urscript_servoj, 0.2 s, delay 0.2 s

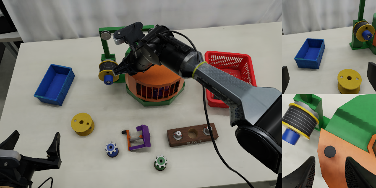R joints 41 117 -105 -8 53 16, 403 33 200, 43 24 -87, 48 -88 0, 36. L joints 2 1 -2 -10 22 11, 176 286 200, 96 -4 -27, -5 -100 -3, 99. Camera -6 8 716, 51 1 -86, -1 -100 -2
servoj([0.7163, 2.0396, -1.8268, -0.1342, 0.9309, 0.2836]) # right
rq_move(162) # right
servoj([0.0355, 0.0126, -0.0391, -0.1729, 0.3876, 0.1988]) # left
rq_move(0) # left

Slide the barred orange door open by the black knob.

servoj([0.7098, 2.1153, -1.8579, -0.1370, 0.8816, 0.2849]) # right
rq_move(163) # right
